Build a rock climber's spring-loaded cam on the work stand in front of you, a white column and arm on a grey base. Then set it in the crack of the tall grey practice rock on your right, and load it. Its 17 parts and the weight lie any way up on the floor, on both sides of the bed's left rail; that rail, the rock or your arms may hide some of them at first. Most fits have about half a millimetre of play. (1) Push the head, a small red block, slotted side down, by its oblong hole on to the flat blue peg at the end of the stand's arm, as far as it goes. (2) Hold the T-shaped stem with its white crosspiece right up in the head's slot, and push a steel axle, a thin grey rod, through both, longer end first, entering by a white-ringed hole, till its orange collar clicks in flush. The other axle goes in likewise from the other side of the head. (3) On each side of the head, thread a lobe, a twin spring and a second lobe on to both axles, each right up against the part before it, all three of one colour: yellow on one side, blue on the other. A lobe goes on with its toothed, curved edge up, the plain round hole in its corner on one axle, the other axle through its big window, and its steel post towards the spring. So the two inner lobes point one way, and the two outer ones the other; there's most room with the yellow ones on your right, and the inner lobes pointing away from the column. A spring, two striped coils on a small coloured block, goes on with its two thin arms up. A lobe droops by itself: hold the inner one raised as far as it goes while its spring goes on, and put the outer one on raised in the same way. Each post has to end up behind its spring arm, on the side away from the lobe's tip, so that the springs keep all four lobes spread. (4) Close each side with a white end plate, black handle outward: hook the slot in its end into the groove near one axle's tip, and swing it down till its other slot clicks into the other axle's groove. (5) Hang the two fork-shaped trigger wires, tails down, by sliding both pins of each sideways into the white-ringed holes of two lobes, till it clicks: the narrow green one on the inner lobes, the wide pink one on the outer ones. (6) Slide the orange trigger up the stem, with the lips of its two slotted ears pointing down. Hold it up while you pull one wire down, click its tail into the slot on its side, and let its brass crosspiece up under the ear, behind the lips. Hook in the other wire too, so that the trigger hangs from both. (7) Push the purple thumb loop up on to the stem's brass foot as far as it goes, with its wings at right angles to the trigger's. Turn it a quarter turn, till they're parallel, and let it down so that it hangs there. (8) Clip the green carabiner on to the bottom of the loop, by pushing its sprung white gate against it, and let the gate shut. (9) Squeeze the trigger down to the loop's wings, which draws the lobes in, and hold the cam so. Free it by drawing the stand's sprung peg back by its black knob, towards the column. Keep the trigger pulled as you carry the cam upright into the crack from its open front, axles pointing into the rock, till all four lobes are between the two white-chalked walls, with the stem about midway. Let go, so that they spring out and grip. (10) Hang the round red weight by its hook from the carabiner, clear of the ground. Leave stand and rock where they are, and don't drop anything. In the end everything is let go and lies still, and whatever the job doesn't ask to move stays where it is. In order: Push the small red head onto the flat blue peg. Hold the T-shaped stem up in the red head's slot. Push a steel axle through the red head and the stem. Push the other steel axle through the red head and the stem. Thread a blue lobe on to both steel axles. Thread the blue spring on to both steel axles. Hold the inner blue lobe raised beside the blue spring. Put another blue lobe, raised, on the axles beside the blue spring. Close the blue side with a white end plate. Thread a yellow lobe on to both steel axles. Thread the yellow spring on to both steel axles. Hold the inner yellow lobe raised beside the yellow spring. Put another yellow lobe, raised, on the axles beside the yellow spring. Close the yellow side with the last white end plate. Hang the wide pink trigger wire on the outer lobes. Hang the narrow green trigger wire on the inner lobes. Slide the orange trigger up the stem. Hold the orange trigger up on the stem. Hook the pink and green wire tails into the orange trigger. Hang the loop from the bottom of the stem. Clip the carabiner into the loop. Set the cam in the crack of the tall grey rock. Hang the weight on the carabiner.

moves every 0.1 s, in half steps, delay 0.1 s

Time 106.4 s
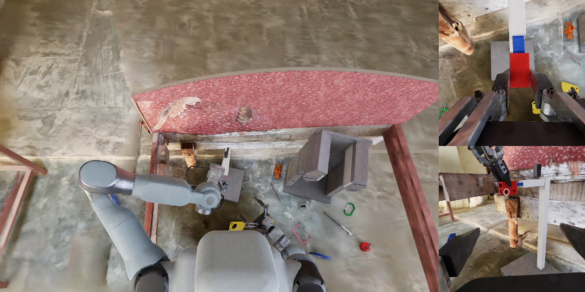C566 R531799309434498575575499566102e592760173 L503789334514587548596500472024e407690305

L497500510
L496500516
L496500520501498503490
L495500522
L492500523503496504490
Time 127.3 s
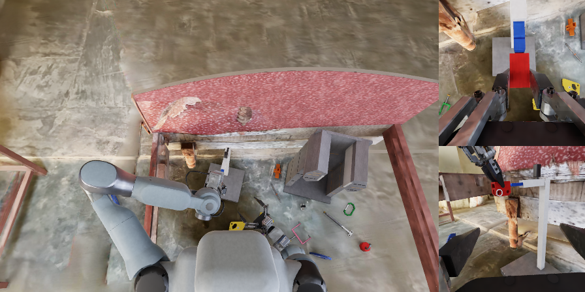C566 R531799309434498575575499566102e592760173 L501788329512587548597501474024e407690306

hold
L501502503
L502500508
L505500512
L504500514
L506500515
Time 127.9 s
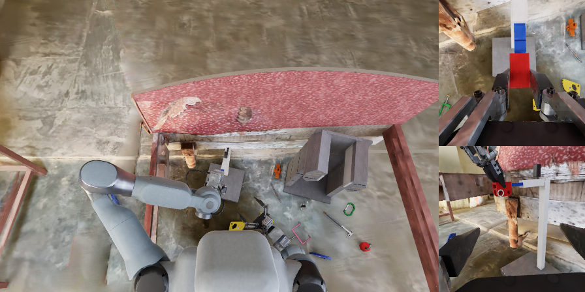C566 R531799309434498575575499566102e592760173 L501789330512587548597501474024e407690306

L506500515
L500500500
L500500500
L500498500
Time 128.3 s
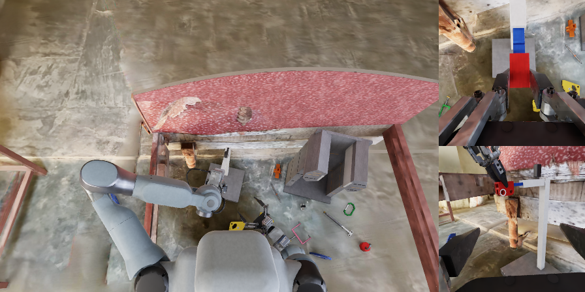C566 R531799309434498575575499566102e592760173 L502789331512587548596501474024e407690306

hold
L501500507
L502500513
L503500515
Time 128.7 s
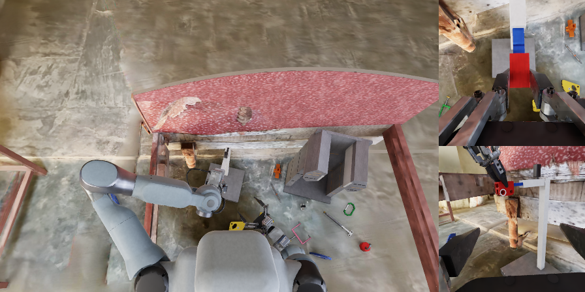C566 R531799309434498575575499566102e592760173 L502789331512587548596501474024e407690306

L503500515
L503500515
L503500515
L503500515
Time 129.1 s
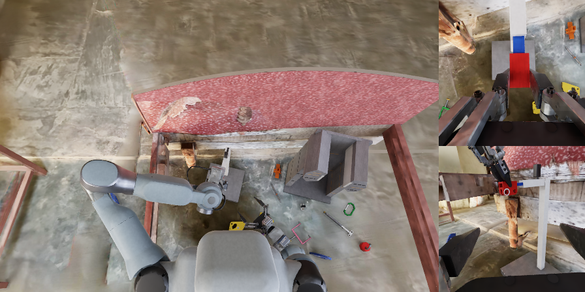C566 R531799309434498575575499566102e592760173 L503789334512587548596501474024e408690306

L503500515
L503500515
L504500518
L505500521e499512502
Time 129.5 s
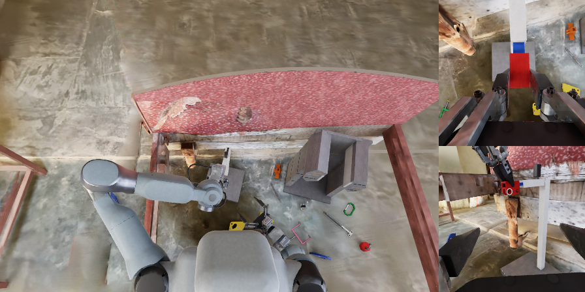C566 R531799309434498575575499566102e592760173 L503789336512587547596501474024e408690307

L504500518e499514502
L500500500
L500500500
hold
